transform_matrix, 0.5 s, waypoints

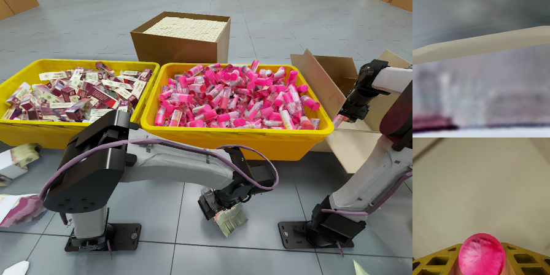R 402 -543 104, 32 -29 -90, -66 -75 1, 29. L 90 -34 26, 11 7 -99, 50 -87 -1, 79. Camera -87 13 566, 64 -1 -77, -1 -100 0
right matrix: 0.681 -0.659 0.319 0.402 -0.593 -0.752 -0.287 -0.543 0.429 0.006 -0.903 0.104; gripper: 0.029
left matrix: 0.861 0.497 0.107 0.090 0.492 -0.868 0.069 -0.034 0.127 -0.007 -0.992 0.026; gripper: 0.079

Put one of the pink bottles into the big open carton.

right matrix: 0.679 -0.658 0.326 0.405 -0.595 -0.753 -0.281 -0.544 0.430 -0.003 -0.903 0.100; gripper: 0.022
left matrix: 0.857 0.502 0.114 0.091 0.497 -0.865 0.072 -0.034 0.135 -0.005 -0.991 0.026; gripper: 0.072
